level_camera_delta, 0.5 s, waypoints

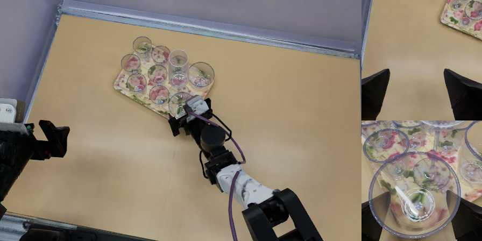R 6 708 217, -49 23 84, 86 0 50, 83. L -322 548 120, 6 52 85, 100 0 -8, 82. Camera 757, 0 97 24, 100 0 0

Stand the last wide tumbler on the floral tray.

R560414428491511498500 L500500500500500500501
